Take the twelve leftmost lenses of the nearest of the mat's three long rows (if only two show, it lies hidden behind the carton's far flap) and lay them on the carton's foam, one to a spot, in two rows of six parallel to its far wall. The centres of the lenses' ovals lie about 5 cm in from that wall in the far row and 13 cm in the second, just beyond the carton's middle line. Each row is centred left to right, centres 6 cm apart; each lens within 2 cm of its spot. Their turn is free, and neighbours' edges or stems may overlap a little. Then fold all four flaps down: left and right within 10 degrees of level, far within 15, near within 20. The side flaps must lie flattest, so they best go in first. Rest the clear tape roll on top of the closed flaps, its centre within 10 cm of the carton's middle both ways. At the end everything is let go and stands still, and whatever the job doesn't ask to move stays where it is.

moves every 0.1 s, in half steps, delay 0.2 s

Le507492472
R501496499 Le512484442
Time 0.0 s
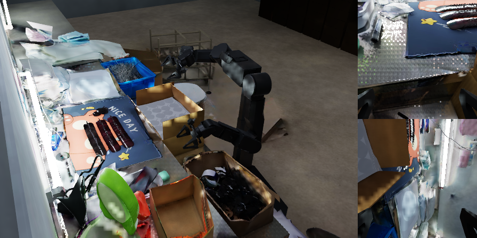C534 R476721701413537467465407488099e513722794 L500767587412536470468501595099e607792608

R501496499 L498502507497504497500e515476424
L500502506e510474425
L495498510497506500500e506470427
L495494507496506501500e502466425
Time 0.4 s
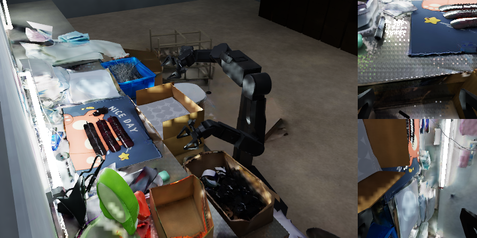C534 R476721701413537467465407488099e513722794 L500768586413537468466499594099e609789599

L497496506e499460419
L501500504e497456416
Le492450415
Le490446415
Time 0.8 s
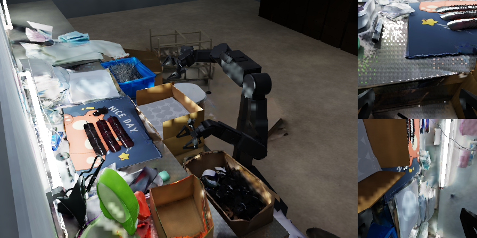C534 R476721701413537467465407488099e513722794 L499767587412536470468501595099e609784587

L503504497e487442417
L504504496e484440420
L504506496e479436421
L506506495e475434425
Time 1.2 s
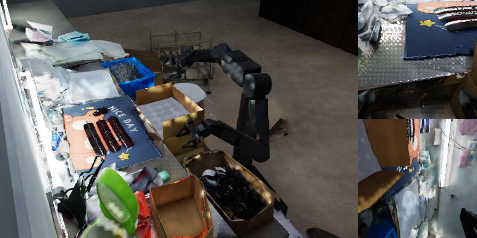C534 R476721701413537467465407488099e513722794 L499766587411536471469500595099e607776575

L506506495e472432428
L506506495e468430432
L505504493e463428436
L507506490e462426440
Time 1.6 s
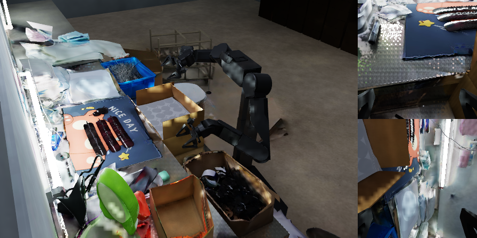C534 R476721701413537467465407488099e513722794 L499766588411535471469500595099e602766565

L507506490e460424444
L507506490e456422449
L506504492e452422454
L508504488e452420457
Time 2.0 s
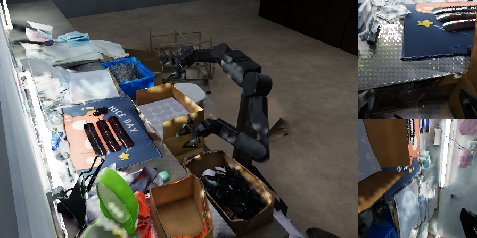C534 R476721701413537467465407488099e513722794 L498766588411535472470499595099e596756556

L509506486499496496500e452420463
L509506486497496497500e450418467
L508502488496496498500e447418472
L509504486496496496500e447416475
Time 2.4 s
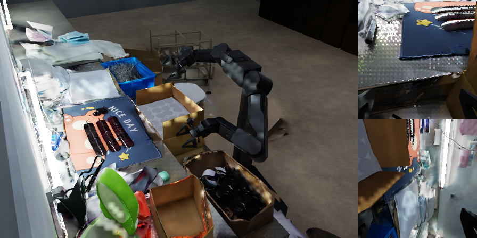C534 R476721701413537467465407488099e513722794 L498766589411535473470498595099e588745551

L509506486496496496500e449414479
L511504485496494498500e446408482
L509506489497496497500e438396483
L507500490e430380486
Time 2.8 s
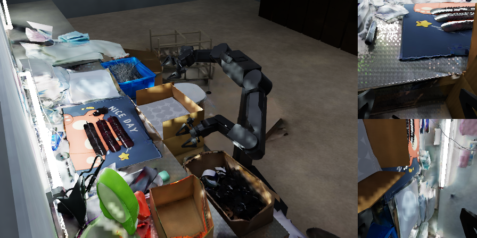C534 R476721701413537467465407488099e513722794 L498767588411536472470499595099e582735548

L503492489494498500500e437390490
L508494485493496498500e452412492
L512496481493494498500
L511496482493494498500
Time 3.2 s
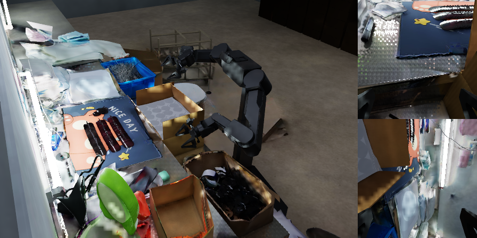C534 R476721701413537467465407488099e513722794 L498767590411537474471497596099e577727547

L513500485493496498500e485464498
L512502486494496497500e485466498
L509500486494496497500
L508498485494494500500
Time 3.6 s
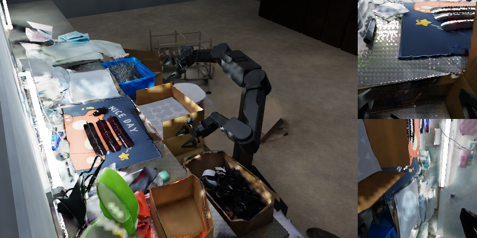C534 R476721701413537467465407488099e513722794 L498768589411538473471498596099e574723546

L511498485496494498500
L509502492
L509504495
L507508496
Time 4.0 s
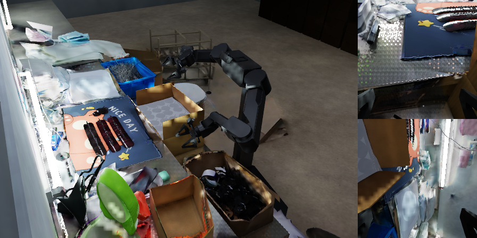C534 R476721701413537467465407488099e513722794 L498766588411535471469499595099e574721546

L503504497
hold
hold
hold
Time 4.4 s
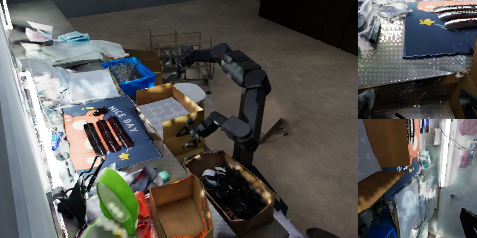C534 R476721701413537467465407488099e513722794 L499766588412536471469500595099e573721546

hold
L490478493
L478456485
L457410474
